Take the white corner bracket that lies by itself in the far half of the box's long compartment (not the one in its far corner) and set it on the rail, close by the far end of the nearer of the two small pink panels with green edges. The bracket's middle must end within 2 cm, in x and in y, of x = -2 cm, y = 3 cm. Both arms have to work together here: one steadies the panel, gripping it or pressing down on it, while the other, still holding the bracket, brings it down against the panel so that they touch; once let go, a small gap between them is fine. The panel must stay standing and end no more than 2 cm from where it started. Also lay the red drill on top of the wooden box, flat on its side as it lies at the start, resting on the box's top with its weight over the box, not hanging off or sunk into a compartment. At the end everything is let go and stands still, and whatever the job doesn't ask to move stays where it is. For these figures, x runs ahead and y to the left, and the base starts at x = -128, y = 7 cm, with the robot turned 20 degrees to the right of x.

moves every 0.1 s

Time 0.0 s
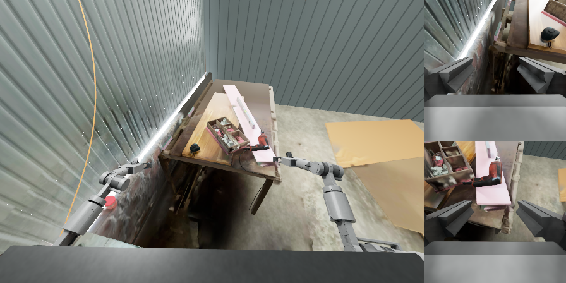C544 R615692407501568573600499499075e616645268 L385702402503566575600498498074e378646260 E500543

L515504498500503500500e503500499
L551518488498511501500e509501496
L599530476497520502500e519501494
L637534461497527501500e527501492
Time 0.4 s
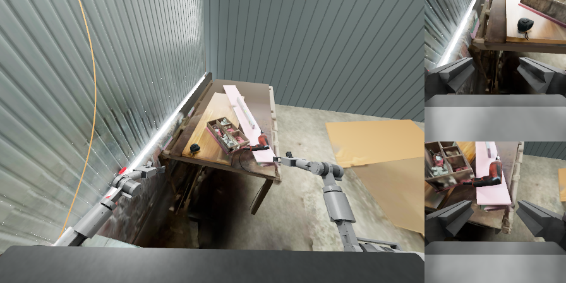C544 R615692407501568573600499499075e616645268 L417708397519567572597499476074e384647259 E500543

L659531444498532501500e533500490
L665522430500533500500e536499489
L592511456500519499500e520499493
L583505452500518499500e519498493
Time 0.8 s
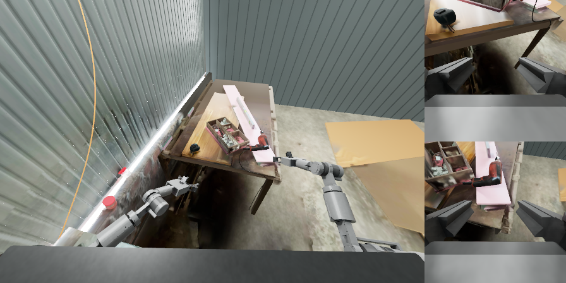C544 R614692407501568573600499499075e616645268 L474716373546566559580498440074e397646255 E500543

L611501431502524499500e526497490
L603496432503522498500e525496489
L556498458502513499500e514497493
L518501483500504500500e504499497
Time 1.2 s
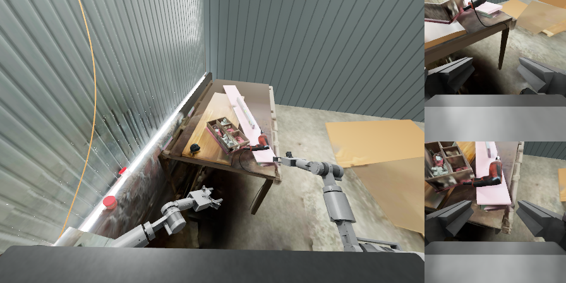C544 R615692407501568573600499499075e616645268 L508713352561563548563499422074e405645253 E500543

L500503495
L497503497
L497503498
L497503498
L497503498
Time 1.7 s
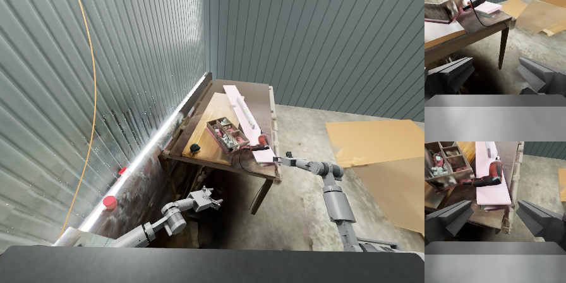C544 R615692407501568573600499499075e616645268 L509714351561563548562500422074e405645252 E500543

L498502498
hold
hold
hold
R502500497499501501500e502500499
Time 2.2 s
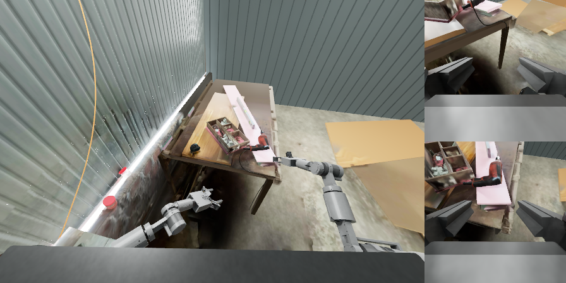C544 R615692407501568573600500499075e617645268 L508714350561564548562499422074e405645252 E500543

R508502490497503503500e509499498
R515504480494505506500e518498495
R520505470491507508500e526497493
R524505461488509509500e532495491
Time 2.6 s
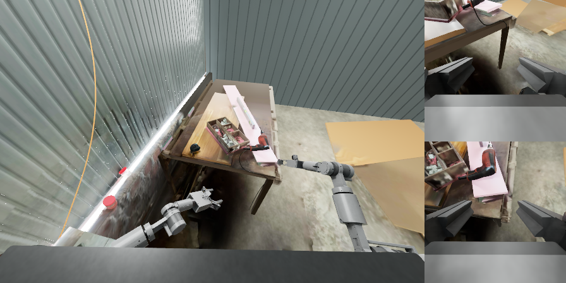C544 R621694397500576565599510488075e625644266 L508714350561564548562499422074e405645252 E500543

R526505451486510510500e537493489
R526503443485512509500e540490487
R525501436483512508500e542488487
R525498432482512506500e542485488
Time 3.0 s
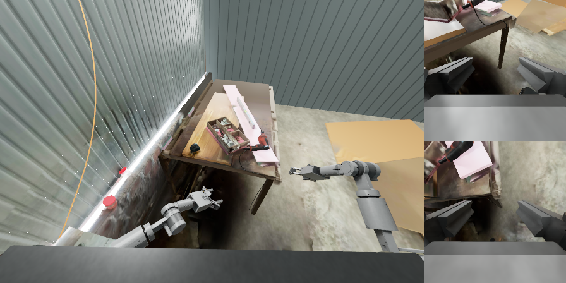C544 R631695371498589545592519466075e642640260 L508714350561564548562499422074e405645252 E500543

R525495428481512504500e541483488
R523492427481511502500e538481489
R522490430482511499500e535481490
R520489437485509498500e530482490
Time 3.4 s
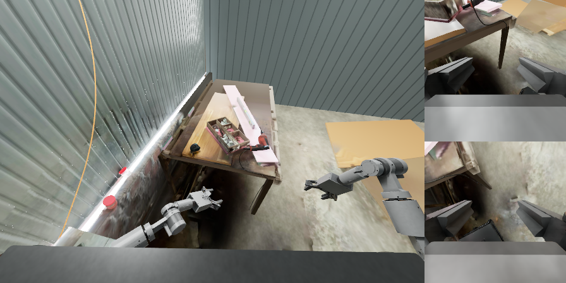C544 R639692343501598522584511448075e656633256 L508714350561564548562499422074e405645252 E500543

R519489446488507497500e524484491
R515491459490506497500e517488494
R508494476494503498500e510492498
R503497492e504497499
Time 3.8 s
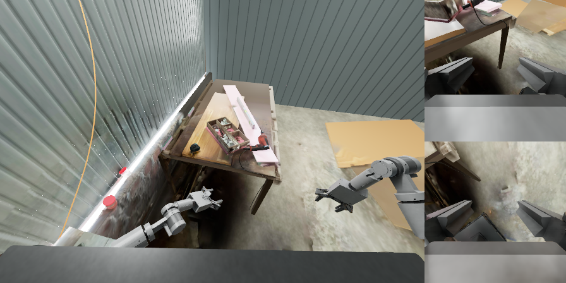C544 R645688326505600507580500440075e664628254 L508714350561564548562499422074e405645252 E500543

hold
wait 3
B505500504
B510500507
B515500510
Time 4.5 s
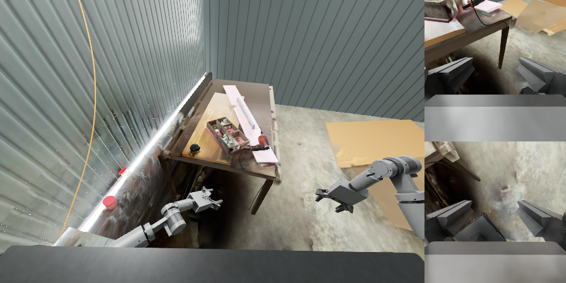C544 R645688326505600507580500440075e664628254 L508714351560564548562499422074e405645252 E500543

B518500510
B520500512
B520500512
B520500513
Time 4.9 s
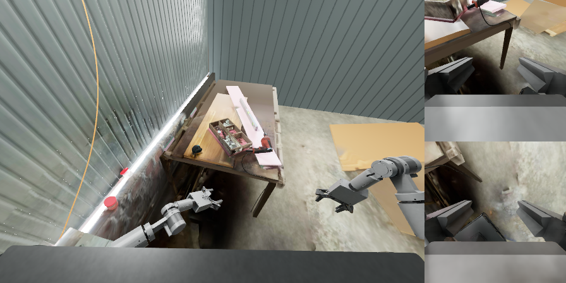C544 R642687327505600507580500439075e660626256 L505713353561564548562499422074e402644255 E500543

B520500513
B520501513
B520501513
B520501512
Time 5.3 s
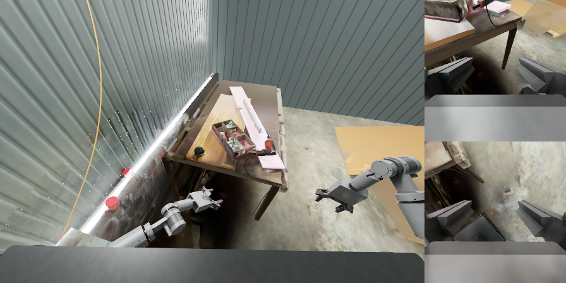C543 R646683328505600507580500440075e665623256 L509709352560564548563499422074e406640254 E500543

B520501512
B520501513
B519501513
B519501513
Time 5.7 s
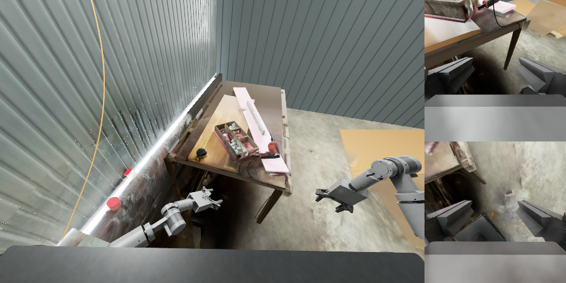C544 R643688326505600507579500439075e662627254 L507714352561564547562499421074e403645254 E500543

B519501513
B520501513
B520501513
B520501513
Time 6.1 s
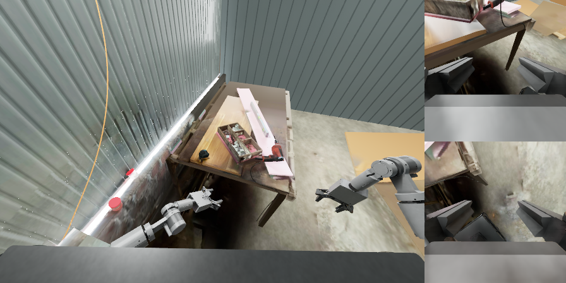C544 R651690327505600507580500440075e671630255 L515716352560564548562499422074e412647253 E500543

B520501513
B520501513
B520501513
B520501513
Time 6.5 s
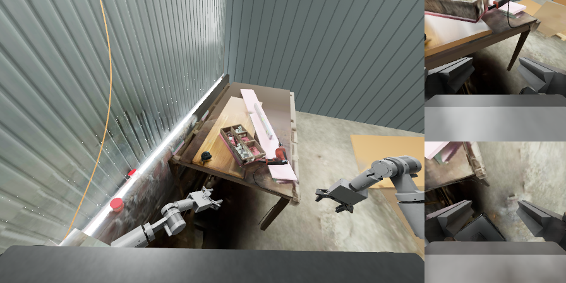C544 R646685330505600507580500440075e665624258 L509711354560564548563499422074e407642255 E500543

B520501513
B520501513
B520501513
B520501512
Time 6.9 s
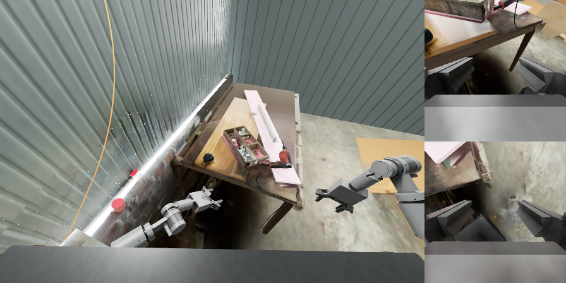C544 R646681324505600507580500440075e665621252 L510707349561564548562499422074e407638250 E500543

B520501512
B520501512
B520501513
B520501513
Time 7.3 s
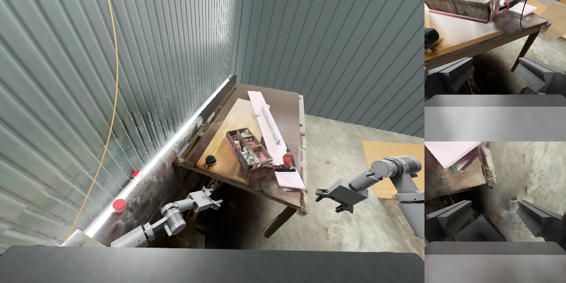C544 R647684326505600507580500440075e666624254 L510710351560564548563499422074e407641252 E500543

B520501513
B520501513
B520501513
B520501513
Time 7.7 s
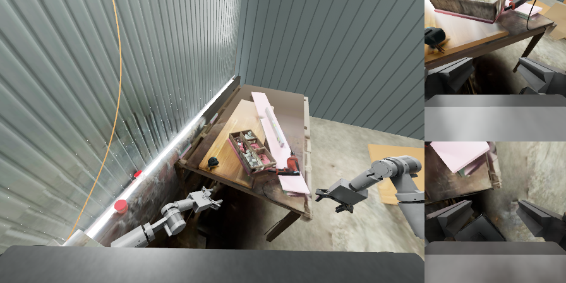C544 R643686330505600507580500439075e662626259 L507712356561564548562499422074e403643258 E500543

B520501513
B519501513
B519501513
B519501513
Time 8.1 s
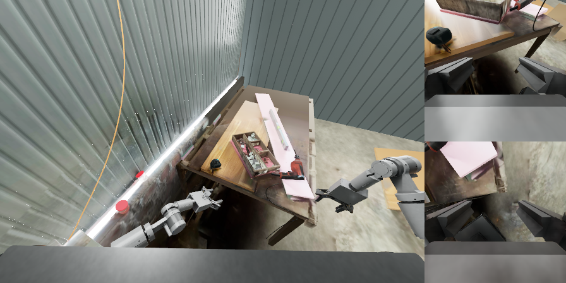C543 R642685329505600507580500439075e660624257 L505711354561564548562499422074e402642257 E500543

B520501513
B520501513
B520501513
B520500513
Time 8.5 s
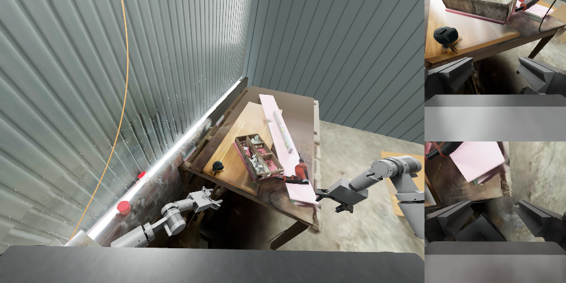C543 R648685332505600507580500440075e667625260 L511711357561564548562499422074e408642258 E500543

B520500513
B520500513
B520501512
B520501512
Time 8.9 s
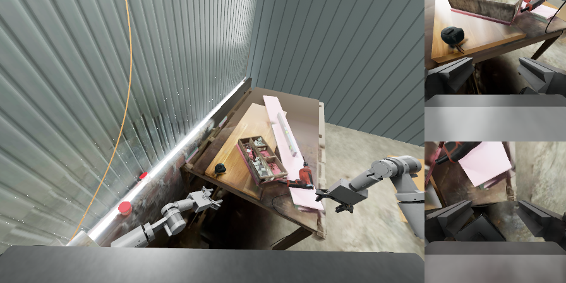C543 R647686330505600507580500440075e666625258 L510712354560564548563499422074e407643256 E500543

B520501513
B520501513
B520501513
B520501513
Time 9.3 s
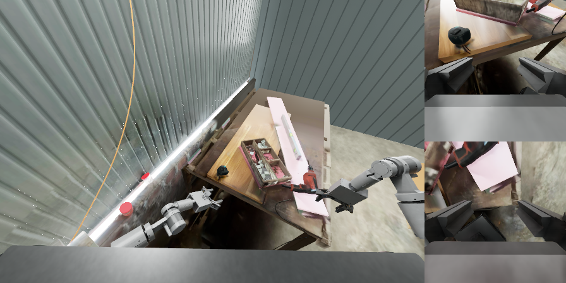C544 R649690332505600507580500440075e669629260 L513716356560564548563499422074e410647257 E500543

B520501513
B520501513
B520501513
B520501513
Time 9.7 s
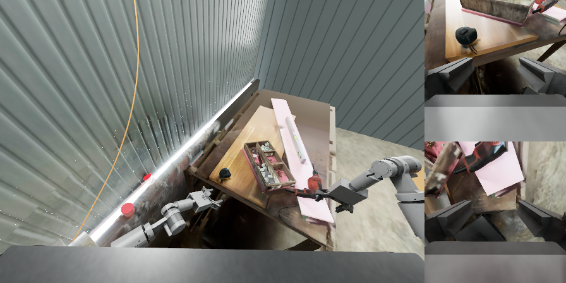C543 R647687327505600507580500439075e666626255 L511713352561564548562499422074e407644254 E500543

B520500513
B520500513
B520500512
B520501512
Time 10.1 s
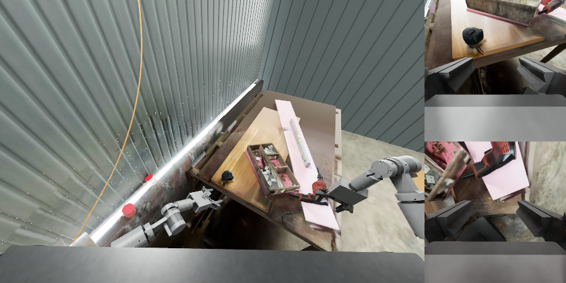C544 R646682325505600507580500439075e665622253 L510708350561564548562499422074e407639252 E500543

B520501513
B520501513
B520501513
B520501513
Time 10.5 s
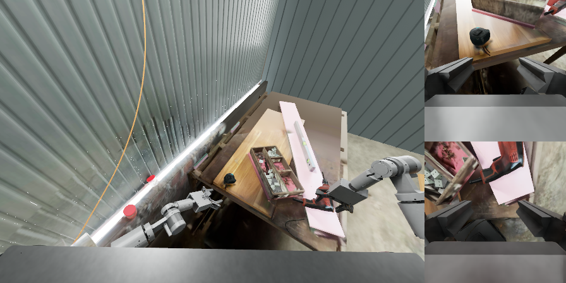C543 R646685323505600507580500440075e665624251 L510711349561564548562499422074e407642251 E500543

B520501513
B520500513
B520500513
B520500513
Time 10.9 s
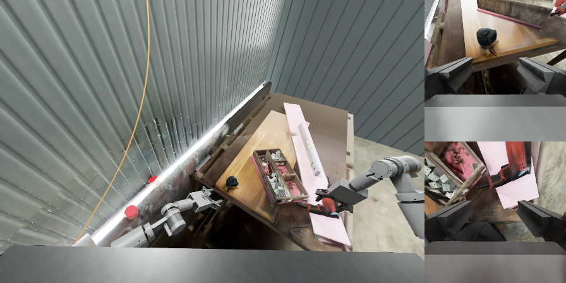C543 R645689325505600507580500439075e663629253 L508715350561564548562499422074e405646252 E500543

B520501512
B520501512
B520501512
B520501513
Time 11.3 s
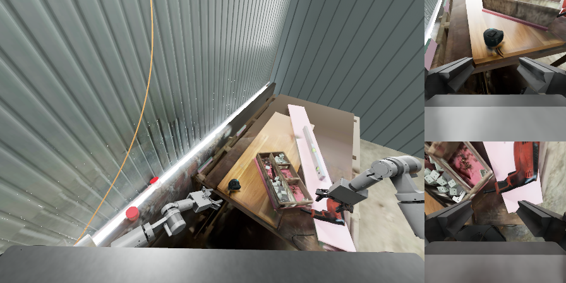C544 R646686328505600507580500440075e665626256 L509712352560564548563499422074e406643253 E500543

B520500513
B520500513
B520500513
B520501513
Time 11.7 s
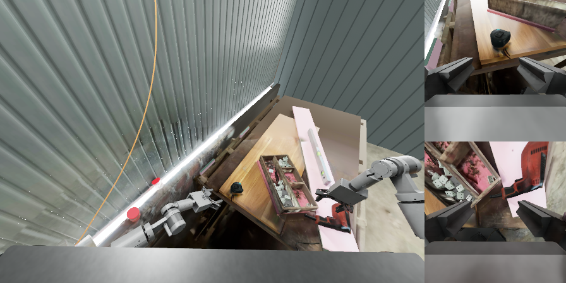C544 R646684331505600507580500440075e665623259 L510710356561564548562499422074e407641258 E500543

B520501513
B520501513
B520501513
B520500513
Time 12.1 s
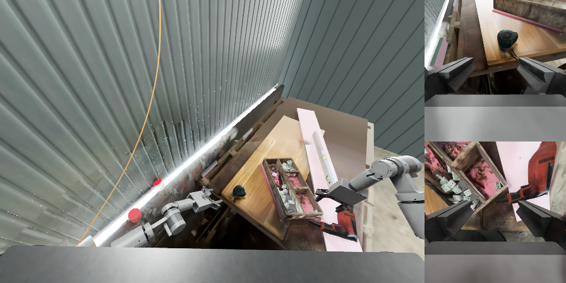C544 R648687328505600507580500440075e667627256 L511713353561564548562499422074e408644255 E500543

B520500513
B520500513
B520501513
B520501513
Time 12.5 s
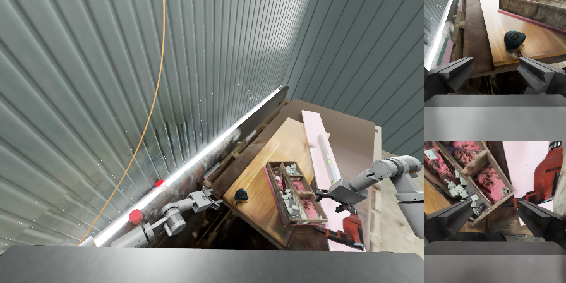C543 R644687331505600507580500440075e663626259 L507713356561564548562499422074e404644258 E500543

B520501513
B520500513
B520500513
B520500512
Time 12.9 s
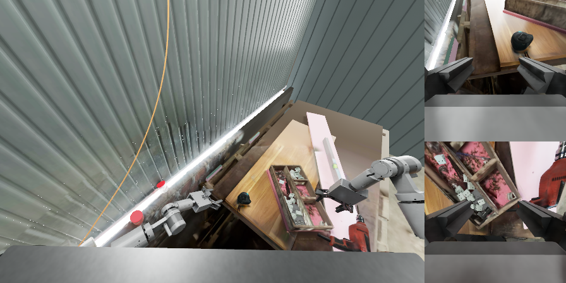C543 R646685328505600507580500439075e664625257 L509711354561564548562499422074e406642256 E500543

B520500512
B520501513
B520501513
B520501513
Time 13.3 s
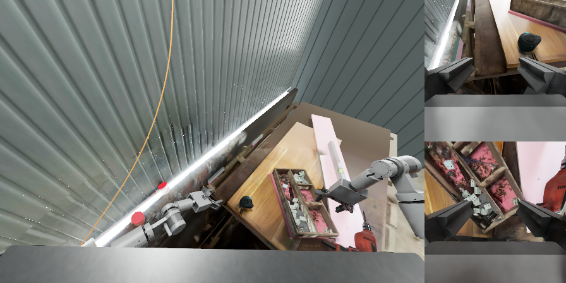C544 R645683326505600507579500439075e663623254 L509709352561564547562499421074e405640255 E500543

B520500513
B520500513
B520500513
B520500513
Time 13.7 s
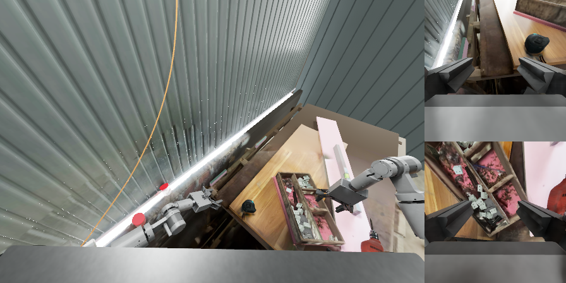C544 R640684328505600507579500439075e658623256 L504710354561564547562499421074e400641256 E500543

B520501513
B520501513
B520501513
B520500513
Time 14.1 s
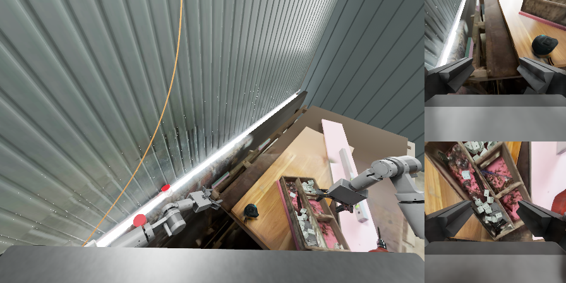C543 R648687328505600507580500440075e667627256 L511714353560564548562499422074e408644254 E500543

B520500512
B520500513
B520500513
B520500513
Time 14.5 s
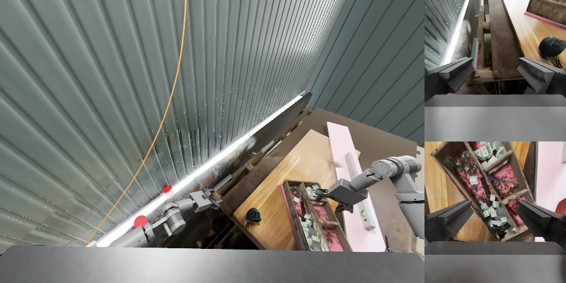C544 R646686329505600507579500439075e665626257 L510712355561564547562499421074e406643257 E500543

B520500513
B520500513
B520500513
B520501513
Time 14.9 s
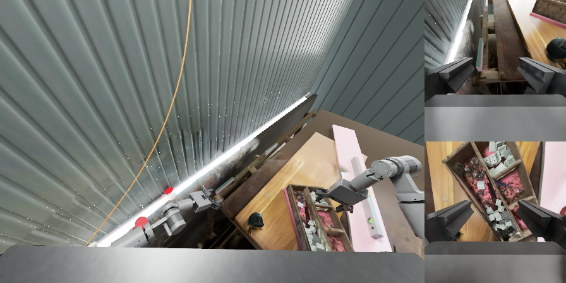C544 R647689331505600507580500440075e666628260 L510715356560564548563499422074e407646257 E500543

B520501513
B520501512
B520500513
B520500513
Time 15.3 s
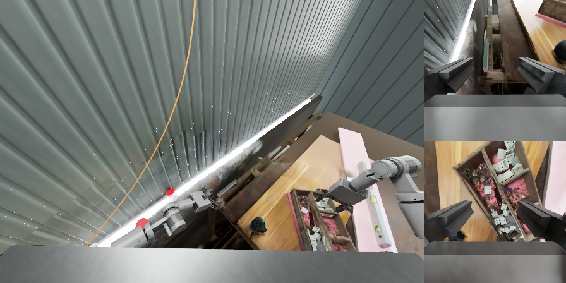C544 R649687329505600507580500440075e668626257 L512713354560564548563499422074e409644255 E500543

B515500509
B510500506
B506500504
hold
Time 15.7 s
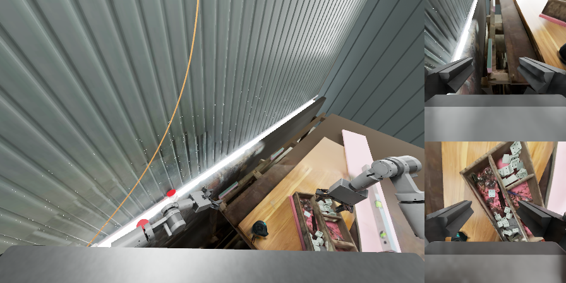C544 R645684327505600507580500440075e664624255 L509710352561564548562499422074e406641254 E500543

hold
hold
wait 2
R500506503500502501500e498502500
R501522509499506502500e492506503
